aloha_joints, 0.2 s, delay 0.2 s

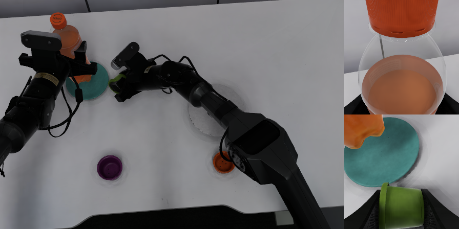R joints 32 151 -121 45 31 -49, 499 101 29, 33 66 -68, 78 -60 -20, 36. L joints -12 105 -62 2 -16 -1, 517 194 187, 89 -21 -41, -23 -97 0, 60. Camera 31 2 947, 37 -3 -93, -8 -100 0
[-0.215, 1.834, -1.083, 0.030, -0.283, -0.017, 0.61, 0.564, 2.644, -2.109, 0.789, 0.533, -0.848, 0.37]

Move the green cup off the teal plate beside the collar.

[-0.215, 1.834, -1.083, 0.030, -0.283, -0.017, 0.47, 0.550, 2.569, -2.044, 0.772, 0.575, -0.863, 0.26]
